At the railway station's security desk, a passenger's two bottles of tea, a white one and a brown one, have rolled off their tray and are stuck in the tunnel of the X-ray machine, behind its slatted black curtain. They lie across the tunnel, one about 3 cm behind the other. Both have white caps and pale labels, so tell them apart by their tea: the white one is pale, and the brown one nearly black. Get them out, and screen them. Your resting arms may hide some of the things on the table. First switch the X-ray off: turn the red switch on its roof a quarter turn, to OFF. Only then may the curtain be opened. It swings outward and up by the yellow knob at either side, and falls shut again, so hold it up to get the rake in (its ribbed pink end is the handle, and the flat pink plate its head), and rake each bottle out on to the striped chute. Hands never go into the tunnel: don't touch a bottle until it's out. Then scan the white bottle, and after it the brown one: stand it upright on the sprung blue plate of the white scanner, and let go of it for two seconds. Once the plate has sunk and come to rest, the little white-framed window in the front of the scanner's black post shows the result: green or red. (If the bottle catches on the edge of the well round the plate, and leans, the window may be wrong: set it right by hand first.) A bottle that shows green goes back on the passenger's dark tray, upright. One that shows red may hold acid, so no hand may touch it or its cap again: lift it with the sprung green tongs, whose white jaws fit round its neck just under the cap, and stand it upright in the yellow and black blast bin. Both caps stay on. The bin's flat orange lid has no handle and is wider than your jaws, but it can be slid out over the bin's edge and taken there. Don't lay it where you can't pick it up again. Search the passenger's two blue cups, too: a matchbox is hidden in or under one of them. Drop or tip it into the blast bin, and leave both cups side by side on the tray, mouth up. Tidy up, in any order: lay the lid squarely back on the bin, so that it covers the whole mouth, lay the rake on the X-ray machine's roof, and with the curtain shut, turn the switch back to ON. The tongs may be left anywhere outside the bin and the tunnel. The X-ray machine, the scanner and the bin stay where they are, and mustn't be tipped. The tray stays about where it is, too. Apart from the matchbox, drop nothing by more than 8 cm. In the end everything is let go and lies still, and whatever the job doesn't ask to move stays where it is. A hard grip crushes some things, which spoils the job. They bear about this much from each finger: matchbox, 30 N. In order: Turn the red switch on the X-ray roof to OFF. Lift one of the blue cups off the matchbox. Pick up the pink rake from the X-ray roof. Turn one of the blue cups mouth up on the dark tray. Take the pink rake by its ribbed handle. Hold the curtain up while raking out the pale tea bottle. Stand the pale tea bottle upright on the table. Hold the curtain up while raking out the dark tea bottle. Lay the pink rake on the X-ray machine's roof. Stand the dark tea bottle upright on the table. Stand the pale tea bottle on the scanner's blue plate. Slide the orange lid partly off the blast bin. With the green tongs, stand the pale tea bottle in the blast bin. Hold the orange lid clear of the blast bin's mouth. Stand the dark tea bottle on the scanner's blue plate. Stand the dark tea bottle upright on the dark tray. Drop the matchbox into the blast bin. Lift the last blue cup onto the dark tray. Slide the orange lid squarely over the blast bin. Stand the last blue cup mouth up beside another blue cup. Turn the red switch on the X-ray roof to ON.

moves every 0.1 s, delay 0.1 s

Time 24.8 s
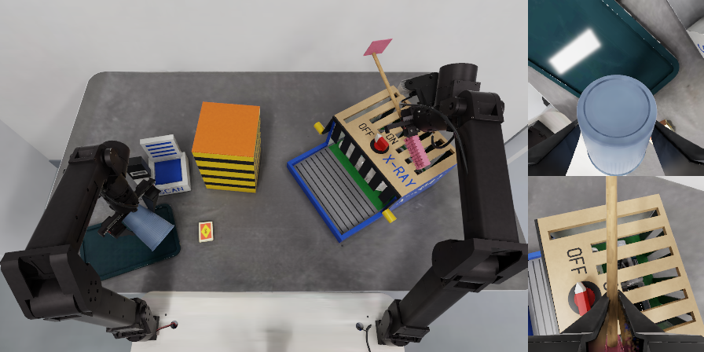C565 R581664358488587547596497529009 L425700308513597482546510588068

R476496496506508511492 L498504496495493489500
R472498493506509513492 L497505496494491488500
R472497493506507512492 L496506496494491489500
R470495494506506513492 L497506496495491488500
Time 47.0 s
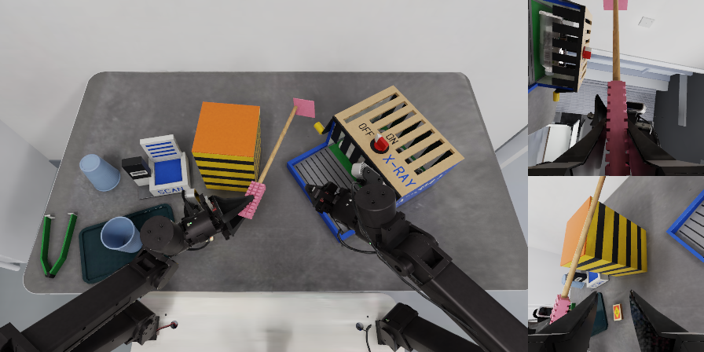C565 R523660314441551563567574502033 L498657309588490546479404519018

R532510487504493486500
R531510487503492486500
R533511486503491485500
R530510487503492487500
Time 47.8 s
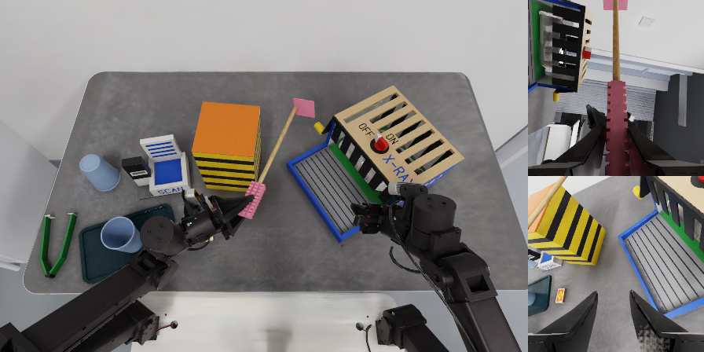C565 R550667307452563561586547519033 L498657309588490546479404519018

R529513489507488488500
R525511490506489489500
R523513492507488489506
R525516495508487489506
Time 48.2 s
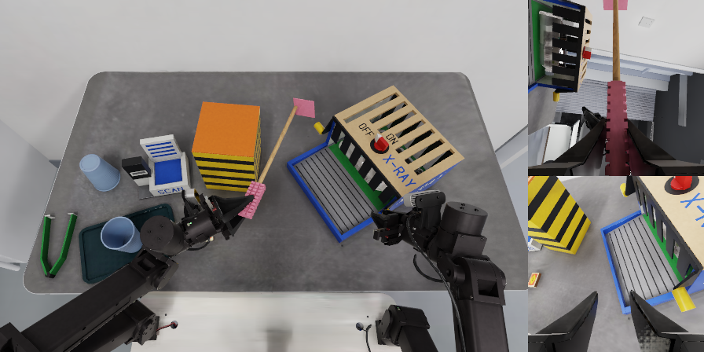C565 R563673304455566561590533530034 L498657309588490546479404519018

R522515495507489491500
R520516498509489491508
R520519502511488491508
R519519503510490492505
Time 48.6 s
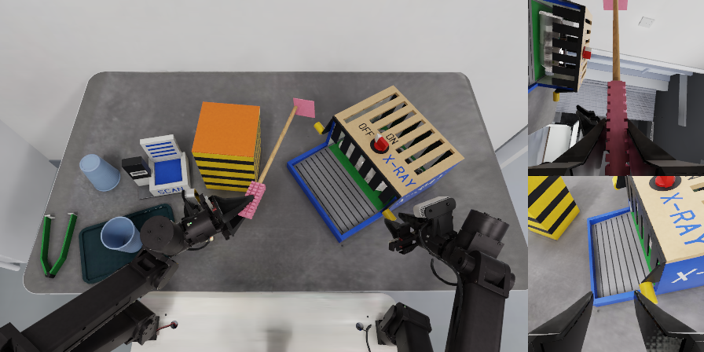C565 R574680304457566562589519542044 L498657309588490546479404519018

R516520507512491492507
R515523511513492492506
R510516509510495495500
R502514511507496497500
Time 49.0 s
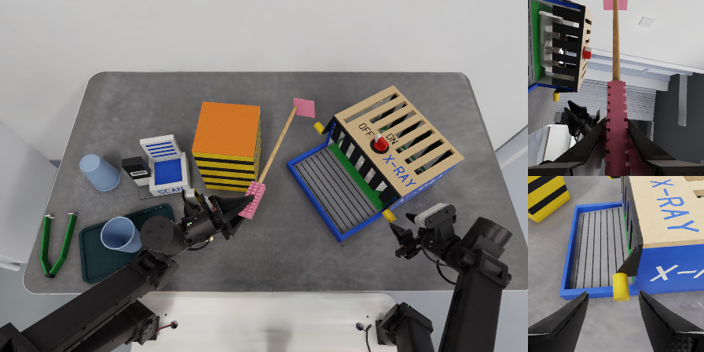C565 R581691306459564565586504550051 L498657309588490546479404519018

R495518515506497500500
R493519514503499501500
R494514513
R495510510 L498504499503499504490
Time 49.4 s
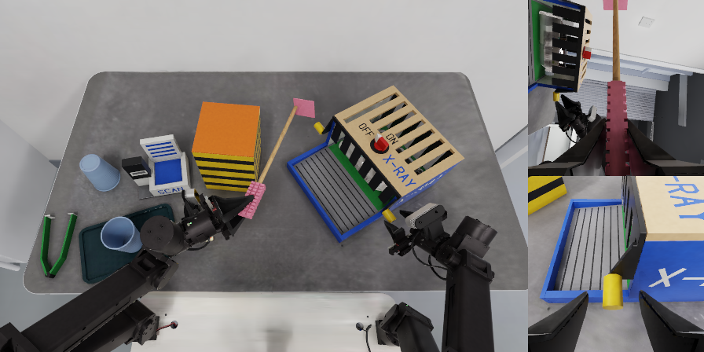C565 R581698311459562567585499553051 L498657309588490546479404519018

R495509507 L496507498507498509490
R497504504501500502460 L494512497511497514490
R498500501501500502460 L494517496512497517490
R498498500500500502471 L493519497513497518490
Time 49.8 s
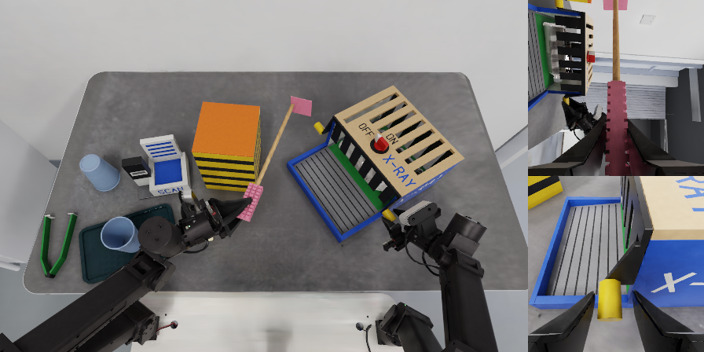C565 R579702313459561567585499553029 L497659308588495546490401509018

R500499500500501501490 L493520497513498519490
R500499500500501501490 L492520496513499519490
R500498500500501501490 L492519496513499519490
L492519496513500519490
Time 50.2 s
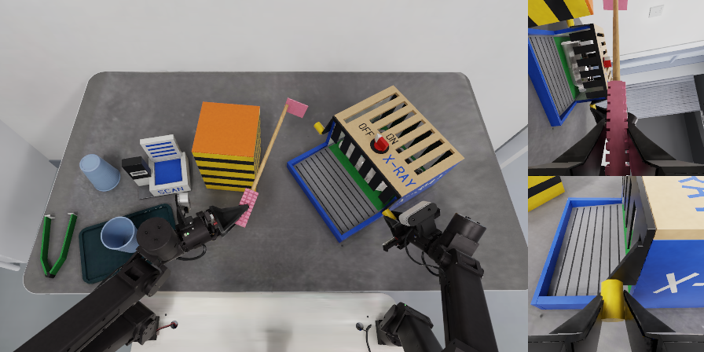C565 R579702313458561567585499553020 L494665306588506548511401492018

L493519496513501519490
L493518496513502519490
L492516496514502519490
R492494496 L492516496514503519490
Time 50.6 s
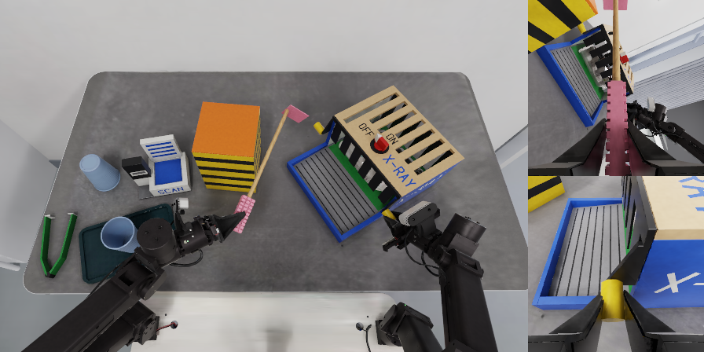C565 R579701313458561567585500553020 L491672305586518548533409475018

R484489491 L492516496513504519490
R480480488 L492517496512504519490
R480474488 L492516496513505519490
R485467491 L492516496513506518490
